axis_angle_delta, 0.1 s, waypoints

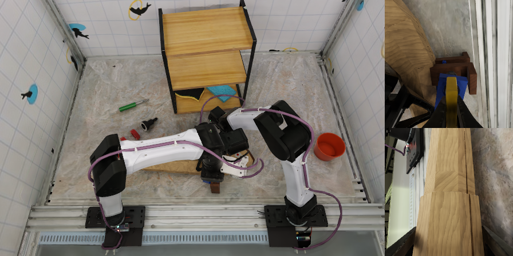R 176 13 40, -56 67 -49, 59 -9 -80, 59. L 115 -38 123, -1 -10 -99, -99 15 -1, 9. Camera -179 5 951, 49 3 -87, 0 -100 -4

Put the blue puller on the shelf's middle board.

right position: 0.3 0.1 -0.3; rotation: 0.30 -0.92 0.26 2.5; gripper: 7.6
left position: 0.2 0.6 -0.2; rotation: 0.96 -0.25 0.09 1.9; gripper: 0.0
